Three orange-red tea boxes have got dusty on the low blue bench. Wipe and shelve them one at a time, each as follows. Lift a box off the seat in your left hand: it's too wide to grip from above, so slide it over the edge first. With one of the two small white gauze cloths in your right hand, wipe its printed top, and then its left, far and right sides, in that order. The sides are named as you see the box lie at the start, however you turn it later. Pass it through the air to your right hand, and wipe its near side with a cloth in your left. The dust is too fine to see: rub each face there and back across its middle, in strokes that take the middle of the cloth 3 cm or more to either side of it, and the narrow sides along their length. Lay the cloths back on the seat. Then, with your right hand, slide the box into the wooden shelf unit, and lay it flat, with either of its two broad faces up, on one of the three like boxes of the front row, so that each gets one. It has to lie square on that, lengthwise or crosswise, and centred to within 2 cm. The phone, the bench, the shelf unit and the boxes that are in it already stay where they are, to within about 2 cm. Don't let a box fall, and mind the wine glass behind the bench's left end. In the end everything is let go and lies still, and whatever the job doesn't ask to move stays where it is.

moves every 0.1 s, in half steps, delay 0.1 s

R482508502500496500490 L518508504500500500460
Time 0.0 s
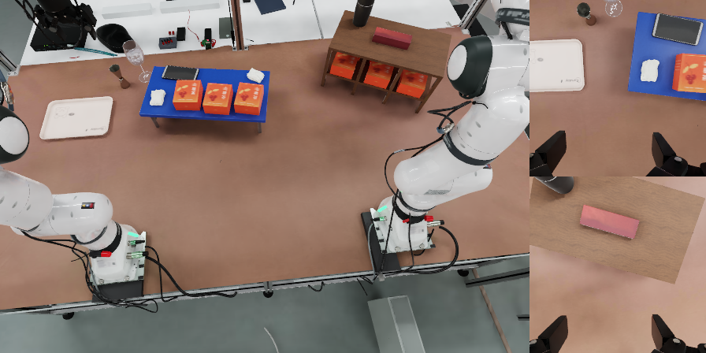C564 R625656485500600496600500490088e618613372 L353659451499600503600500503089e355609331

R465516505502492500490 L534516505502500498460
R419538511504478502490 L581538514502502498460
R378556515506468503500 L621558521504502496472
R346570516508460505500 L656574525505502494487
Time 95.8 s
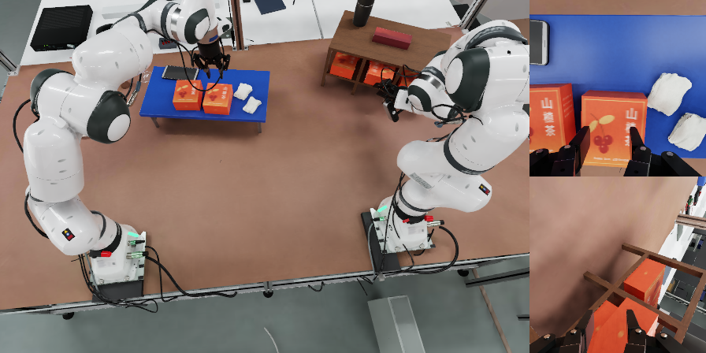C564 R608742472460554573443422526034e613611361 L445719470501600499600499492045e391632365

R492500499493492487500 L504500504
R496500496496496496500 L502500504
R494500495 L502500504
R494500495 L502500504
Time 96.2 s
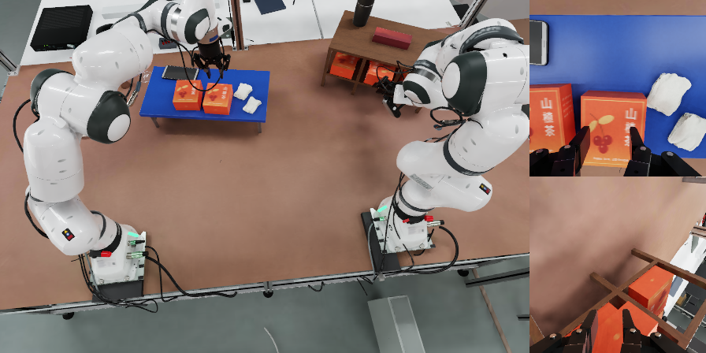C564 R607742472461561569435429526030e612611360 L446719470501600499600499492045e391632365

R494498497 L502500504
R494498497 L502500504
R494498497 L502500504
L502500504
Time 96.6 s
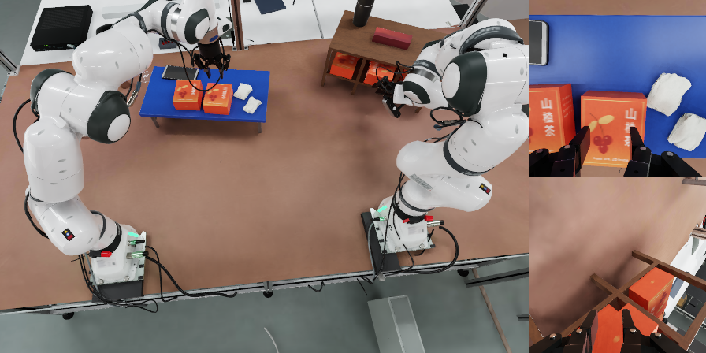C564 R607742472461561568435429526030e612611360 L446719470501600499600499492045e391632365

L502500504
R504496500 L500502504
R504498500 L500502504
L500504502
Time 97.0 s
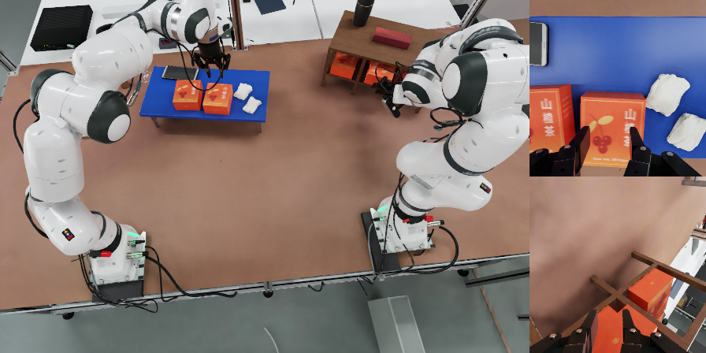C564 R606742472461561568435429527030e612611360 L446719471501600500600499492045e391632365

hold
hold
hold
hold
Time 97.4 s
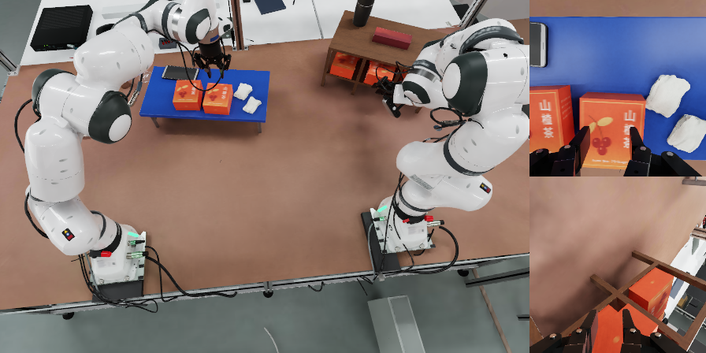C564 R607742472461561568435429527030e612611360 L446719471501600500600499492045e391632366

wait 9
R500500504
R501500508
R506498519
R511498531
R516500540
R522504546
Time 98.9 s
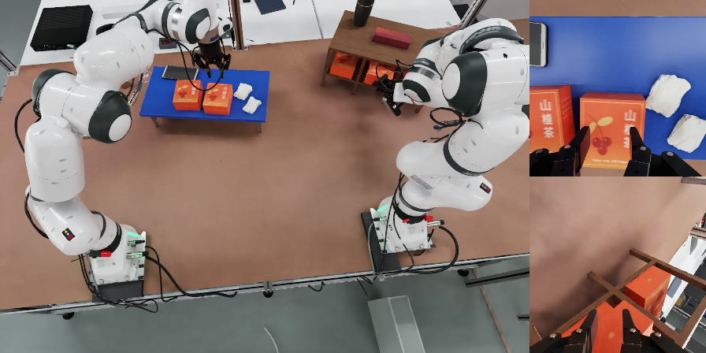C564 R607740474461561569434429525030e612611360 L446719471501600499600499492045e391632366

R525512551
R527518553
R529522555496504504500
R529524557496504504500
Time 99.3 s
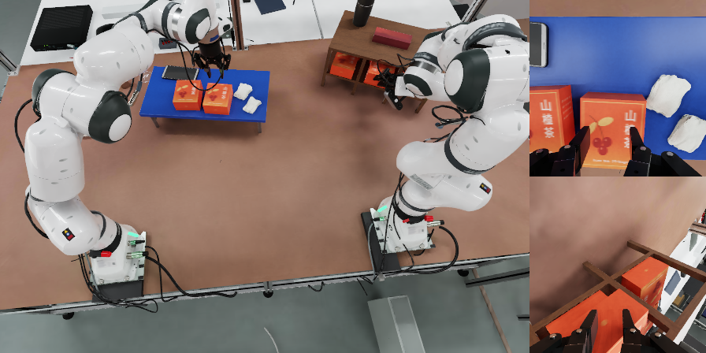C564 R609738479461561569433429524030e614611363 L446719471500600499600500492045e391632366

R527524551
R524522544
R521522532
R518522522
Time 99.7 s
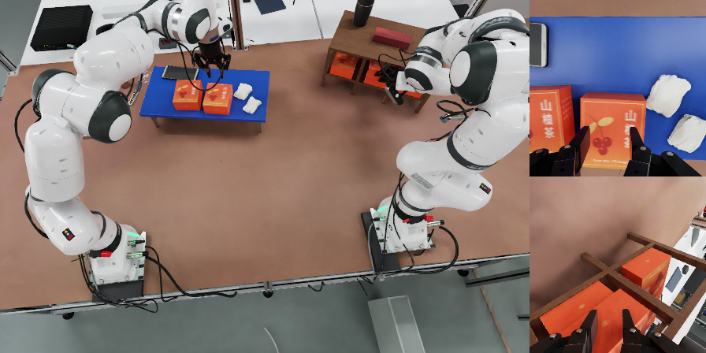C564 R611738485461561569434429525030e618612367 L446719471500600499600500492045e391632366

R515522515
R515520511
R515520511
R513520511
